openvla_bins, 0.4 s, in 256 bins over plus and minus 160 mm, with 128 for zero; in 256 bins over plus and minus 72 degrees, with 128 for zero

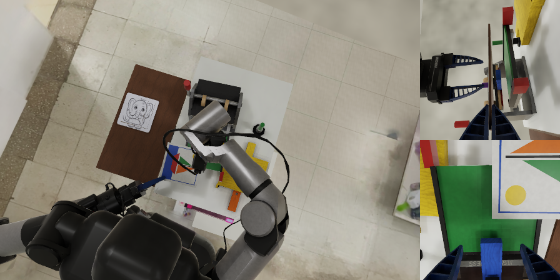R -11 4 1123, 1 17 98, -98 -21 4, 60. L -164 128 1137, 89 -44 8, -3 12 99, 3. Camera 1245, 0 -18 -98

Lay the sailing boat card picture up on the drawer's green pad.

128 128 128 128 128 128 150 158 128 137 123 130 126 1
